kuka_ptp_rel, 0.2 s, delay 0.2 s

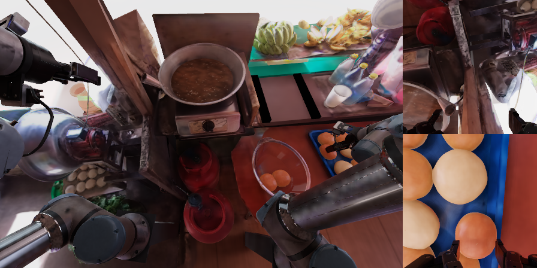R joints 42 -71 128 -150 -81 -67, 443 -536 73, 16 6 -98, -34 94 0, 51. L joints 73 -127 111 -103 -81 -15, 374 371 513, 49 1 -87, -1 100 1, 88. Camera 73 2 843, 45 9 -89, 11 -99 -5

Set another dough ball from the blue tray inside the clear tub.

R: PTP_REL {A1 0.00, A2 0.91, A3 0.17, A4 -1.12, A5 0.03, A6 0.51}
R: GRIP(59.9)
